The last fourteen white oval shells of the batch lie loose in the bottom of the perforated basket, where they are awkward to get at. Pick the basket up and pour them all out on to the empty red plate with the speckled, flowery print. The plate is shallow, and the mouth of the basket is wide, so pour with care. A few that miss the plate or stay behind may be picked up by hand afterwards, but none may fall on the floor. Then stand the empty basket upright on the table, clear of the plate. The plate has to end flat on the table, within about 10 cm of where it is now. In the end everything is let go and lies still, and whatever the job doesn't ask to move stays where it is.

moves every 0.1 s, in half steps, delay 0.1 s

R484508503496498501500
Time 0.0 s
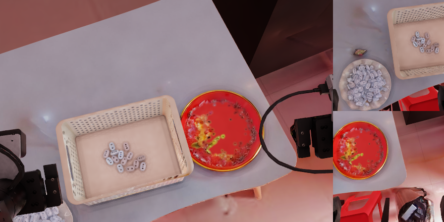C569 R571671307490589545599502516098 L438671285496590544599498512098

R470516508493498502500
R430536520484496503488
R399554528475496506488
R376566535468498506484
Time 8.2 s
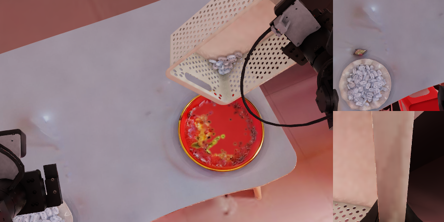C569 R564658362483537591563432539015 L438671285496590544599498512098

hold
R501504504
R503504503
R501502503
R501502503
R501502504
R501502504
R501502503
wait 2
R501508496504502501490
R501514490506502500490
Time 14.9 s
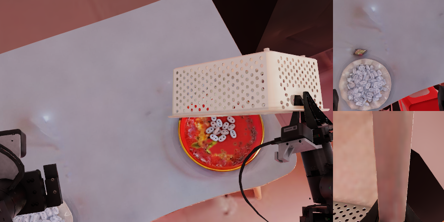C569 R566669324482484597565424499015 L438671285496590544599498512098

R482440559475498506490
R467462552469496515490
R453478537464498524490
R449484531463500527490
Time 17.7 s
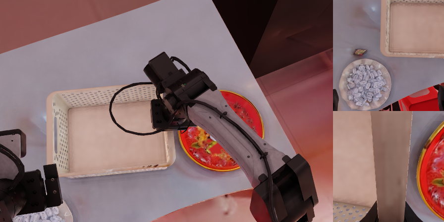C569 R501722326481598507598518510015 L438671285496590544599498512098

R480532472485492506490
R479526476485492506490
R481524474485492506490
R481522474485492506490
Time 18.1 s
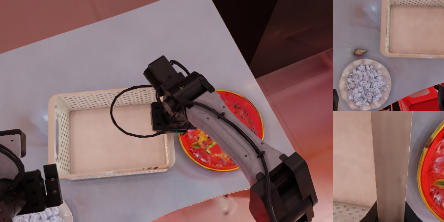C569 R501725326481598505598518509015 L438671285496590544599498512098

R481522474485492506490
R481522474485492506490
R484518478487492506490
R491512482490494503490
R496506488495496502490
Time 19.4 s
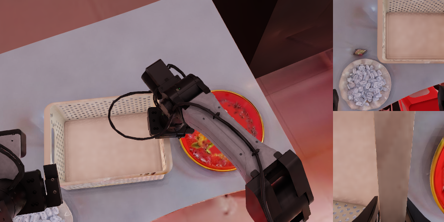C569 R498728322477597498597523511036 L438671285496590544599498512098

R504494506
R513468506
R517442506
R518406515506500500500
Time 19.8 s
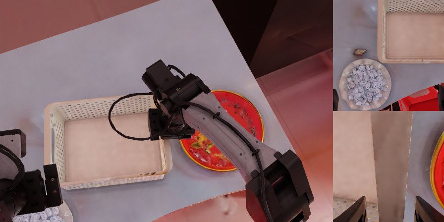C569 R499728321478597496597522510048 L438671285496590544599498512098

R518380521511500504500
R517392525513502505500
R517414525513502505500
R514448522510502501500
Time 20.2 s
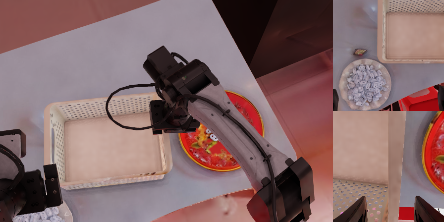C569 R500713320479598494597521512048 L438671285496590544599498512098

R511470518508502501500
R509486518506502500500
R509492516
R509492516
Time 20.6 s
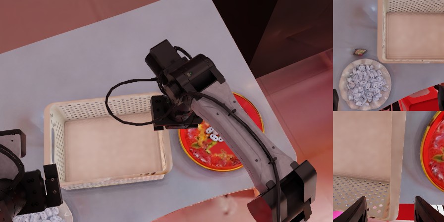C569 R501708321478597497597523513048 L438671285496590544599498512098

R509492516
R510496514
R507500509
R505502504
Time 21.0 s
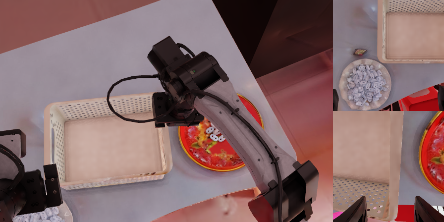C569 R502706322477597498597523512048 L438671285496590544599498512098

R501502503
hold
hold
R502504501
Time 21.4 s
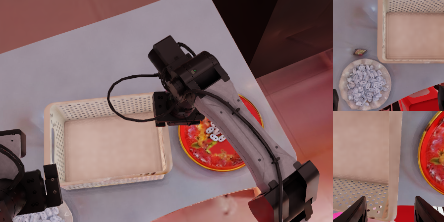C569 R502706322477597499597523512048 L438671285496590544599498512098

R500506500
R501504498
R501504498
R501504498
R501504498
R501504498
R501504498
R501504498
R501504498
R501504498
R501504498
R501504498
R501504498
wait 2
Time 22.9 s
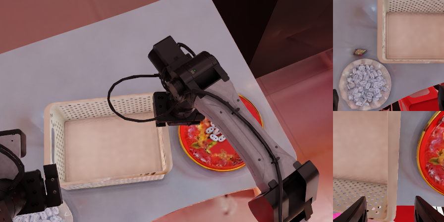C569 R502706322478597499597522512048 L438671285496590544599498512098

hold
hold
hold
hold
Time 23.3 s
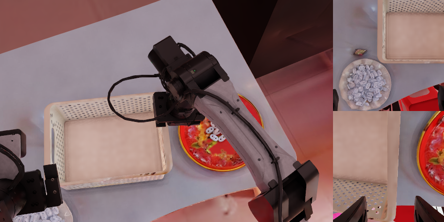C569 R502707322478597499597522512048 L438671285496590544599498512098

done
